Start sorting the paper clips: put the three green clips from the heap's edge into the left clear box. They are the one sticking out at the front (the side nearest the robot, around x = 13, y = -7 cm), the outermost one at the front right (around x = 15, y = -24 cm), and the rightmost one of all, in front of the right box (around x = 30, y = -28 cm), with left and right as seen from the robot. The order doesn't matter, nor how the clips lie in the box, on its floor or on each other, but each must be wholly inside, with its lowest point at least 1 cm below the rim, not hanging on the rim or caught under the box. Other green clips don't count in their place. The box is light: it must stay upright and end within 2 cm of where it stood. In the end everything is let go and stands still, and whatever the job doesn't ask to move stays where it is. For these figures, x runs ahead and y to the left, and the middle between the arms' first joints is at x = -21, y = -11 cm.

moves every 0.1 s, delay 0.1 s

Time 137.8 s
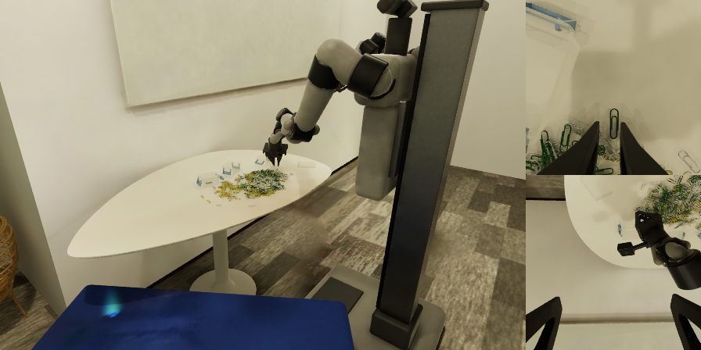C522 R569545582455582534440501420090e662541563 L514627598507594534598501478016e530560503

L502509498
L502510498500499499500
L501508499
L501508500
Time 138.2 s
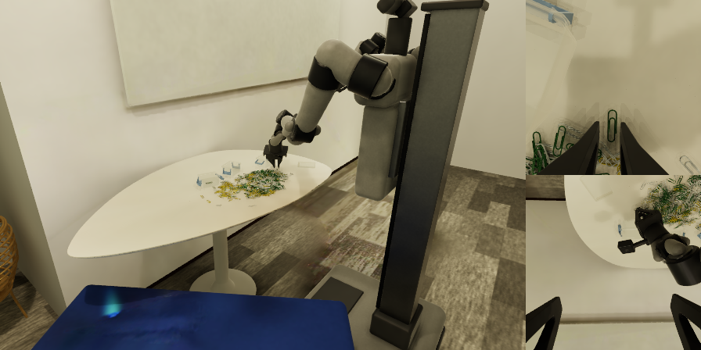C522 R569545582455582534440501420090e662541563 L514630597507594534598500480016e531560503

L501508500
L501507499
L501504500
L500502501
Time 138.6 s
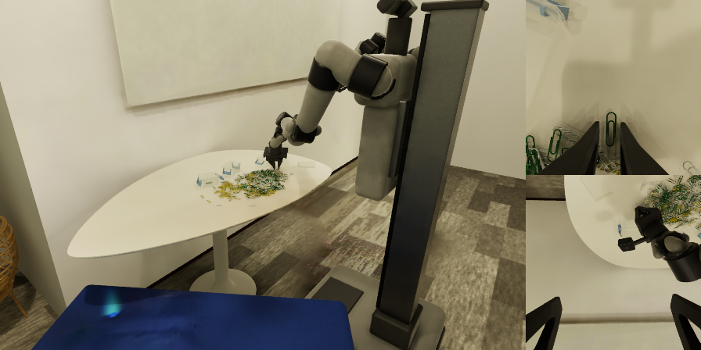C522 R569545582455582534440501420090e662541563 L515632597508594534598499480016e531561503

L500502501
L500502500
hold
L500502500
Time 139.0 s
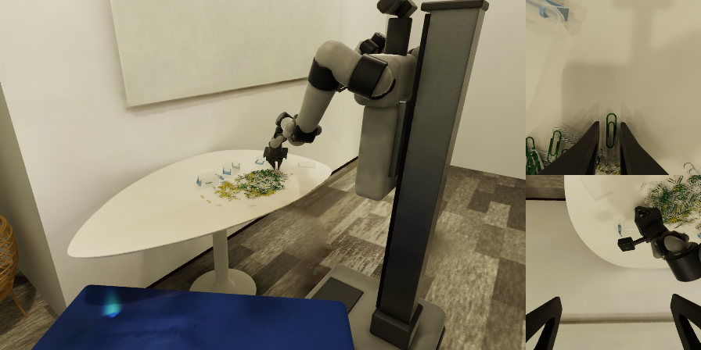C522 R569545582455582534440501420090e662541563 L515632597507594534598499480016e531561503

hold
hold
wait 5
L501501499499499500492
L501501499499499500492
